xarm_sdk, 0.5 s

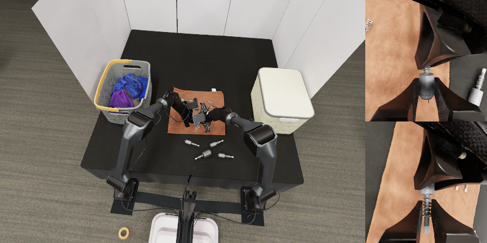R 406 -32 84, 38 39 -84, 84 24 49, 11. L 402 6 76, 2 -50 -87, -99 -14 5, 21. Camera -198 22 1031, 52 3 -85, 7 -100 0
right.set_servo_cartesian([406.0, -32.0, 83.7, 149.8, -13.9, 113.7])
right.set_gripper_position(95)
left.set_servo_cartesian([402.1, 6.1, 76.4, 176.6, -29.7, -80.6])
left.set_gripper_position(177)

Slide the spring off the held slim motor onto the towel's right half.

right.set_servo_cartesian([414.8, -89.0, 95.1, 150.6, -14.7, 112.8])
right.set_gripper_position(49)
left.set_servo_cartesian([404.5, 8.1, 76.9, 176.8, -29.8, -80.1])
left.set_gripper_position(88)
